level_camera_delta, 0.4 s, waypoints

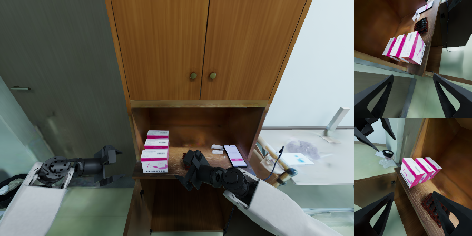R 23 446 366, -71 37 60, 51 -32 80, 89. L -225 442 374, 61 55 57, 29 52 -81, 89. Base. Camera 582, 0 51 86, 100 0 0

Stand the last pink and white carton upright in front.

done
